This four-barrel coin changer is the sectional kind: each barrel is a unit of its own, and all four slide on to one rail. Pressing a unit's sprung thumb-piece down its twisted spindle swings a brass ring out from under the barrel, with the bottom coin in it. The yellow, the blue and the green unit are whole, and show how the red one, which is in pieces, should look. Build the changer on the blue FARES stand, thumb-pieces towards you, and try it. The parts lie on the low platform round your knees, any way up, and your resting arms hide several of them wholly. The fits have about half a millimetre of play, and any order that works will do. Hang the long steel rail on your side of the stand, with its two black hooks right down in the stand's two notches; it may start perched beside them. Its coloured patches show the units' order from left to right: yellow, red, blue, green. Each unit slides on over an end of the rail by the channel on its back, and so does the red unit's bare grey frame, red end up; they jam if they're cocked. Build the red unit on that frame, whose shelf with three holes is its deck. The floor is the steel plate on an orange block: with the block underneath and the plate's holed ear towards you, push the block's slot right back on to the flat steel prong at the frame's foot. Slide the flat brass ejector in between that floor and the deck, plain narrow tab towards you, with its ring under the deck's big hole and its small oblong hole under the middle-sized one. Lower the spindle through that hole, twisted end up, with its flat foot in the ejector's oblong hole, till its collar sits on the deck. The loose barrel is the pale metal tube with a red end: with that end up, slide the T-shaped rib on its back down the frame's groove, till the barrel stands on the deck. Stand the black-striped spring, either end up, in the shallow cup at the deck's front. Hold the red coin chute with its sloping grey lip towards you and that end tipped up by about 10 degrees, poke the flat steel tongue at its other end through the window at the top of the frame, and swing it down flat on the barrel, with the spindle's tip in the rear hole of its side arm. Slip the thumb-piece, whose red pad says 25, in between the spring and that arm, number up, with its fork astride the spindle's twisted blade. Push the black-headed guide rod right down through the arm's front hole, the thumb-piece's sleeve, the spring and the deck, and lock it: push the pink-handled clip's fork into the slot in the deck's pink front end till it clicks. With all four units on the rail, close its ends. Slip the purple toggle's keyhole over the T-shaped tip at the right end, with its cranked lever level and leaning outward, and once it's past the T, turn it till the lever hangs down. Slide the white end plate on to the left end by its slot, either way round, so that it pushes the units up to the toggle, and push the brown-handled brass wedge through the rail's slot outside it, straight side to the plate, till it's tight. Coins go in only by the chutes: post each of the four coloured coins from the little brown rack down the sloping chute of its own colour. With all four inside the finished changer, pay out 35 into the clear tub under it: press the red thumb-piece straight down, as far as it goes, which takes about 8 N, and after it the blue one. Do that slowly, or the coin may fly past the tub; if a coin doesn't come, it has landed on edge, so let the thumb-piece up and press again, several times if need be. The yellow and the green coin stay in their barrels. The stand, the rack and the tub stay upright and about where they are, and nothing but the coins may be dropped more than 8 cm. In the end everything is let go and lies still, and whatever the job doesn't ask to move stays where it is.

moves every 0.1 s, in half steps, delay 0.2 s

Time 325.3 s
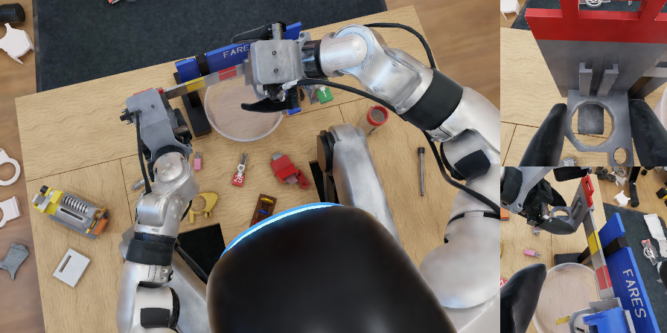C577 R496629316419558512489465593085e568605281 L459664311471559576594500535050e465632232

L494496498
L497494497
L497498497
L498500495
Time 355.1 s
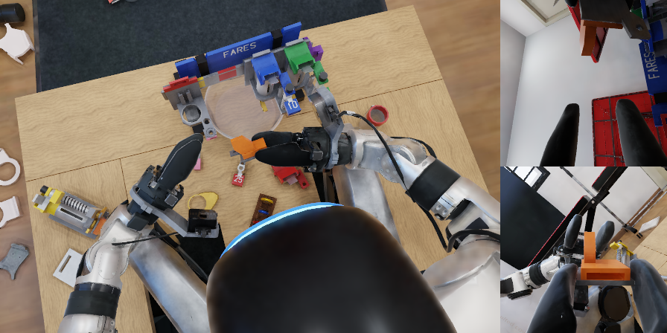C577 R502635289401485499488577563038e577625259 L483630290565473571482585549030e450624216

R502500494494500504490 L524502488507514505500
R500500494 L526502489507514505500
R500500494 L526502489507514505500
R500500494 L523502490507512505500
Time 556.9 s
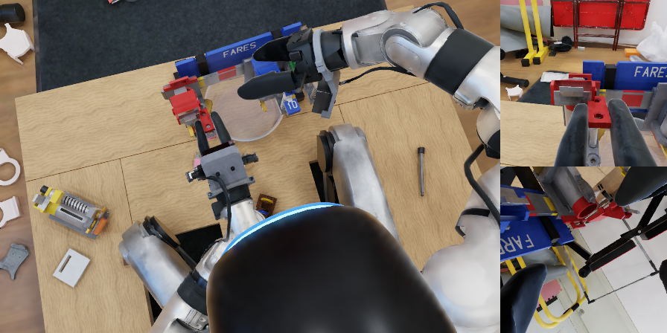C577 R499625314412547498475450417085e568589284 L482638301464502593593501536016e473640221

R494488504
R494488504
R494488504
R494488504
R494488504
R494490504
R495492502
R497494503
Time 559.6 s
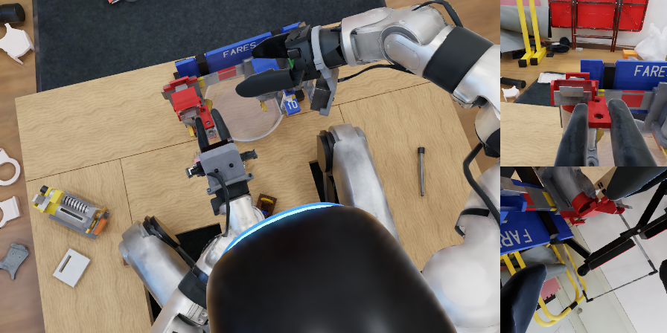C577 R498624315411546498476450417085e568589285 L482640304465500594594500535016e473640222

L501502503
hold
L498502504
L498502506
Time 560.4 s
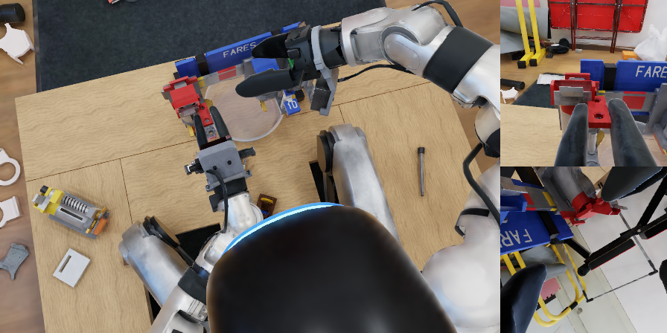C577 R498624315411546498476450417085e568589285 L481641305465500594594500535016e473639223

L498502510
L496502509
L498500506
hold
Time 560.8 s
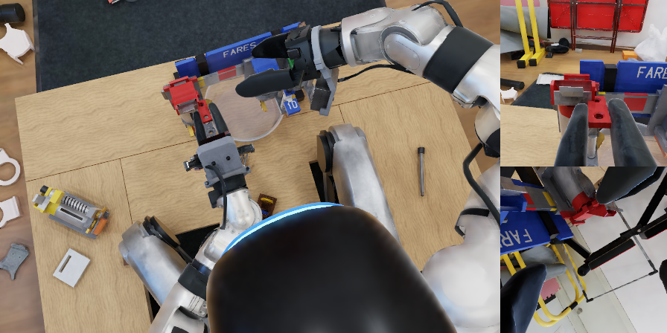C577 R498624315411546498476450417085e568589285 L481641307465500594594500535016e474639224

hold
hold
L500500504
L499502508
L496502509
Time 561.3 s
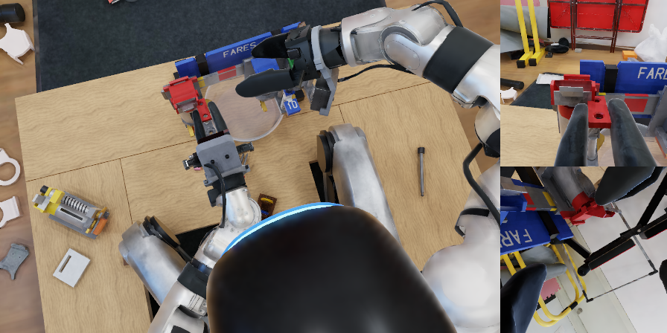C577 R498624315411546498476450417085e568589285 L481641307465500594594499535016e474639224

L496502509
L498502506
L498504506
L498502504
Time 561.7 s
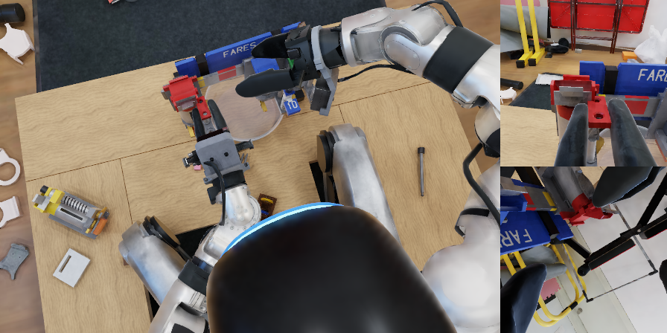C577 R498624315411546498476450417085e568589285 L480641308465500594594498535016e474639225

L498502504
L498502504
L498502504
L498502504
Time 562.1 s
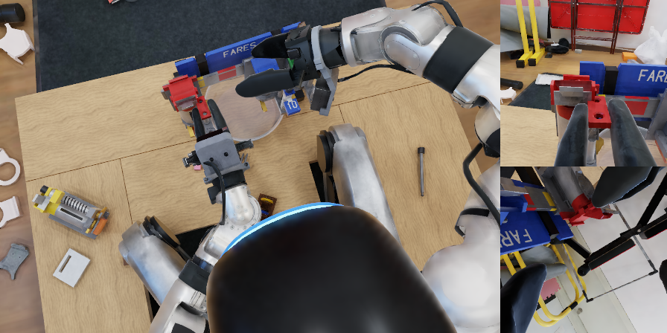C577 R498624315411546498476450417085e568589285 L480641308465500594594498535016e474639225

L498502504
L498504506501500503490
L498506506505500504490
L498508506506500507490
L498510504508500507490
L498510504508500507490
L498510504508500507490
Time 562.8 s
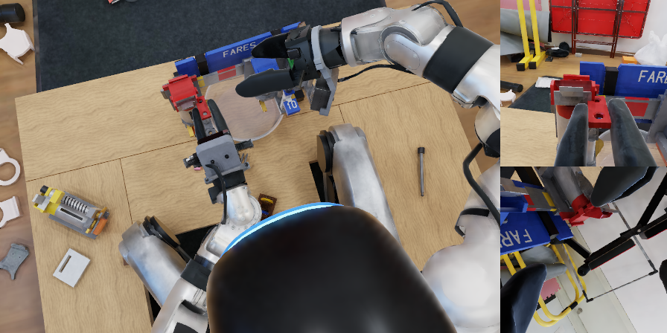C577 R498624315411546498476450417085e568589285 L480642308464495593593498536016e475640225

L498510504508502507490
L499510502508502507490
L499512502506500507490
L499512502
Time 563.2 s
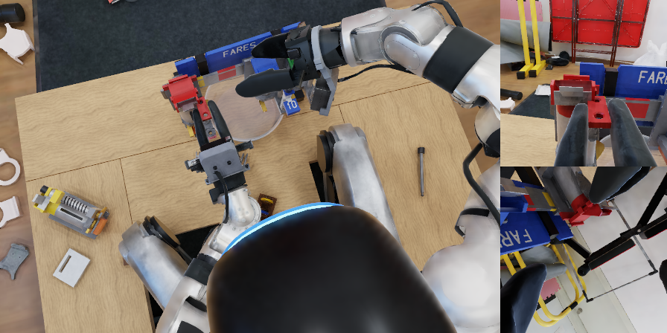C577 R498624315411546498476450417085e568589285 L480643308465488593594498535016e477640226

L498512504
L498510504
L498508504
L498508504
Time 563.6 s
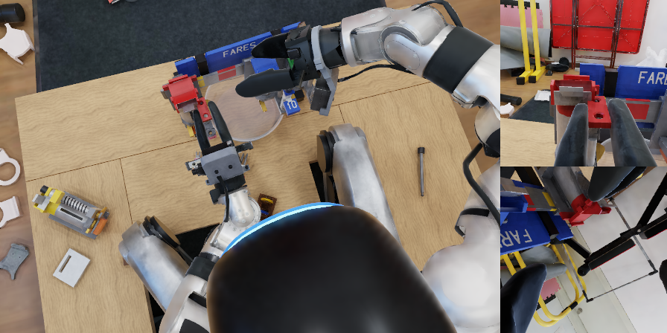C577 R498624315411546498476450417085e568589285 L480643308465485592594498535016e478640227

L498508504
L498508504
L498508504
L498508504
L500510504
L501510507494498504490
L500510504494498504490
L501510503494500504490
L497508501494500504490
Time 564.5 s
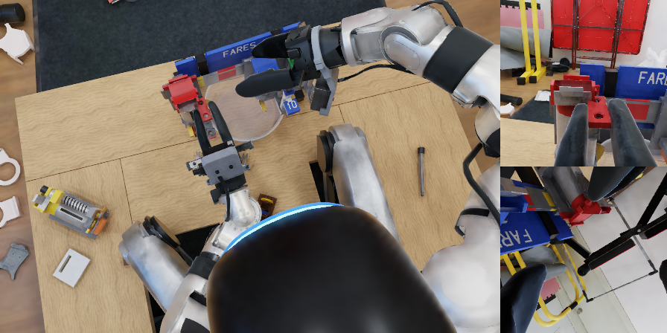C577 R498624315411546498476450417085e568589285 L481643308464484592593498536016e478640227

L495508502494500504490
L496508505
L497510507
L500508506
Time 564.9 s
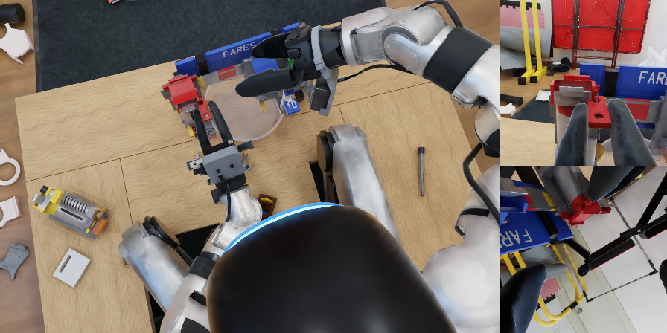C577 R498624315411546498476450417085e568589285 L481643308464485592593498536016e478640227

L501508507
L500508504
L498508504
L498508504
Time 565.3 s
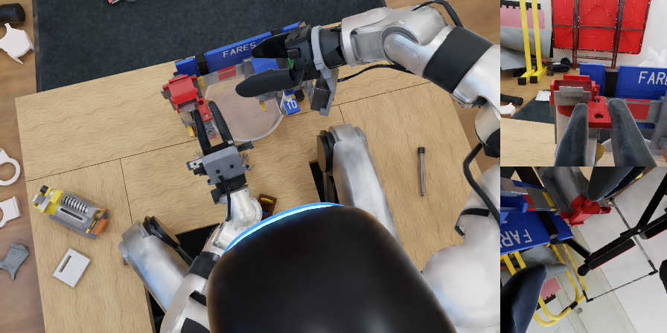C577 R498624315411546498476450417085e568589285 L481643308464485592593498536016e478640227

L498508504
L498508504
L498508504
L498508504
L498508504
L498508504
L498508504
L500508506495502502490
L501510507495502502490
L500510504494502504490
L501510503494502504490
L500508500494502504490
L496508498494502504490
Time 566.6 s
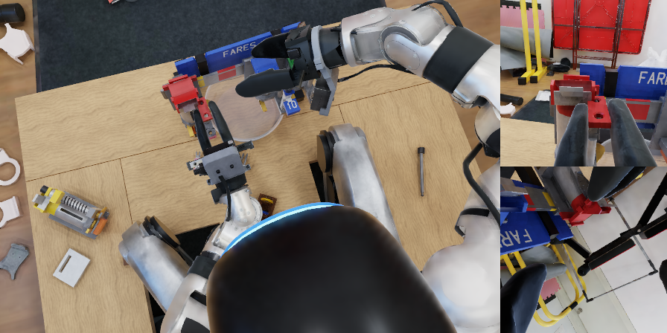C577 R498624315411546498476450417085e568589285 L481643308464485592593498536016e478640227

L496508500
L494510504
L493510506
L494510508
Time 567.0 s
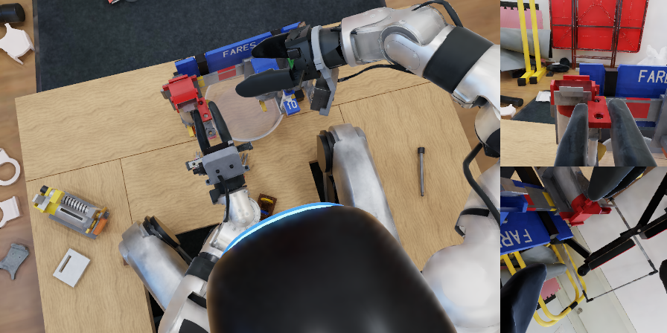C577 R498624315411546498476450417085e568589285 L480643308465485593594500535016e477640227

L496510509
L498510510
L501508509
L504508506
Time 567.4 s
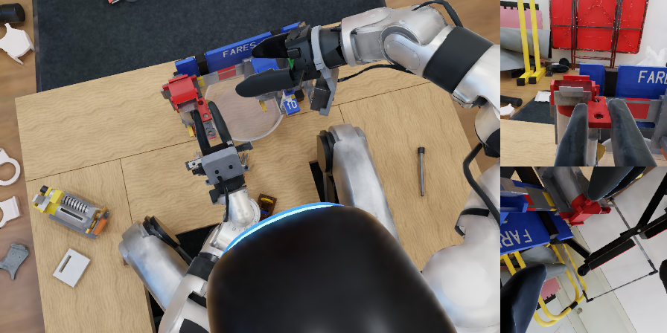C577 R498624315411546498476450417085e568589285 L480643308465485592593499535016e478640227

L500508504
L497508503
L497508503
L498508504
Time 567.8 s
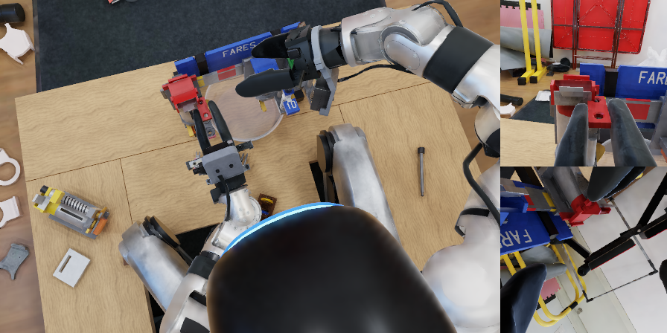C577 R498624315411546498476450417085e568589285 L480643308464485592593499536016e478640227

L498510504
L498510504
L498510504
L498510504
L498510504
L498510504
L498512504
L498514504
L498514504
L498514504495500502490
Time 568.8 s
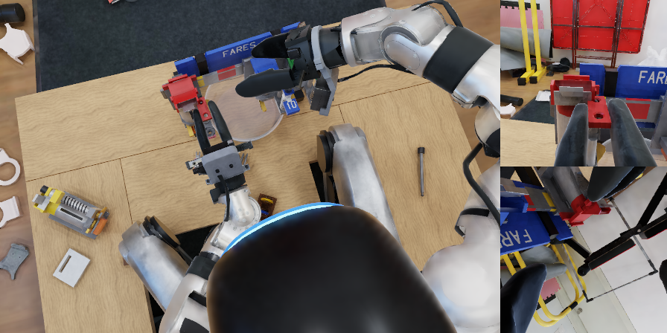C577 R498624315411546498476450417085e568589285 L480643308465484592594499535016e478640227

L498512504495500502490
L498512504495500502490
L498512504492500503490
L498512504492500503490
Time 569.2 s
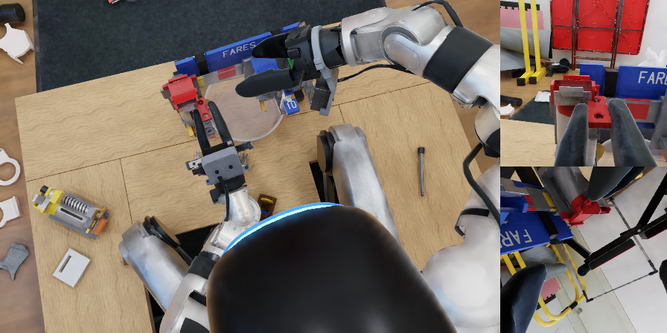C577 R498624315411546498476450417085e568589285 L480643308465484592594498535016e478640227

L498512504492500503490
L498512504495500502490
L498512504495500502490
L499506502497500501490
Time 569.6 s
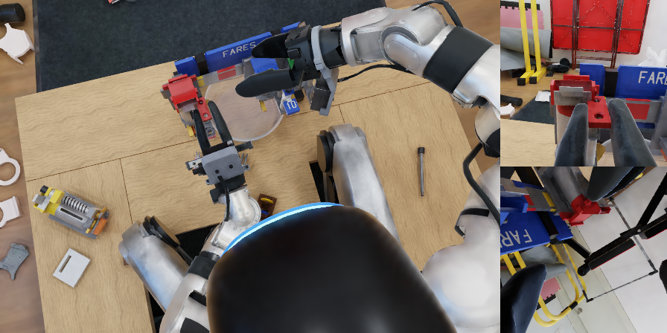C577 R498624315411546498476450417085e568589285 L480643308465484592593498536016e478640227

L500500500500500500490
L500502500499500502514
L499504502497500501510
L499504502497500501507
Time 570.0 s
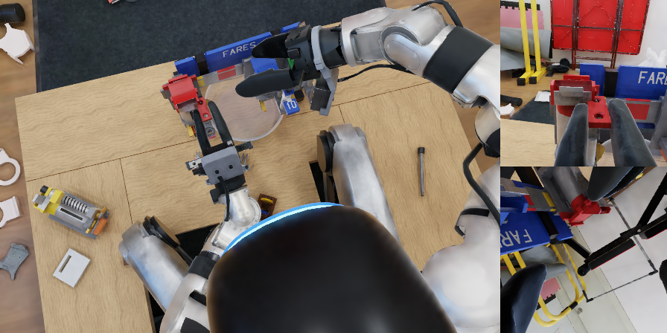C577 R498624315411546498476450417085e568589285 L480643308464484592593498536021e478640227

L502504501
L502504501
hold
hold
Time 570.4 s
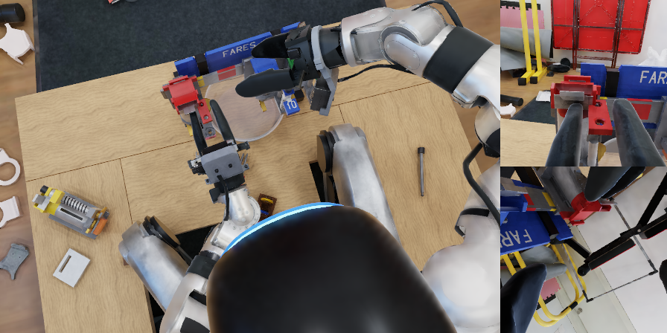C577 R498624315411546498476450417085e568589285 L480644308464485592593499536024e478640227

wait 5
L503504493
L505504487
L509504473
L514502465
L515514459493504501500
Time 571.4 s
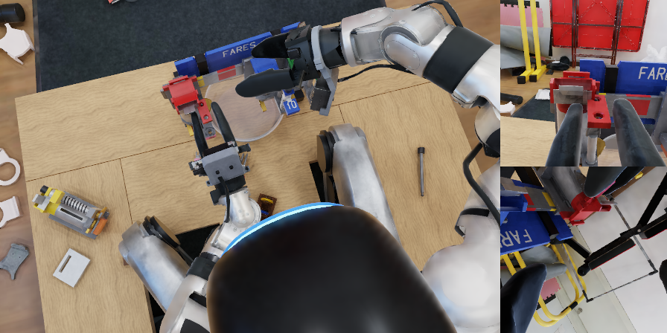C577 R498624315411546498476450417085e568589285 L481645306465486592593499536024e477640224

L514526456484508502500
L497538466472512504500
L481546477464514503500
L459538485467512502500
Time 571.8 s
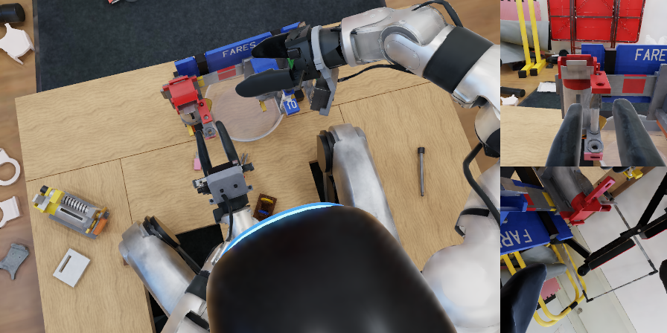C577 R498624315411546498476450417085e568589285 L482649299468493595595504532024e474640219

L438530483471506503500
L435518484478502502500
L433506485481498503500
L426498485485496505500
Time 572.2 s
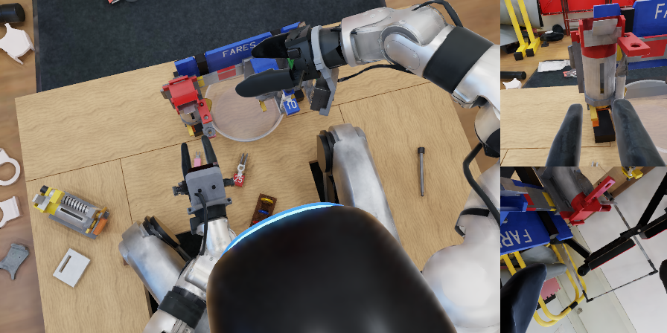C577 R498624315411546498476450417085e568589285 L473655297473511596596513525024e466637214

L416492483486496507500
L444494488492496503500
L444484488494496504500
L437478485493496506500
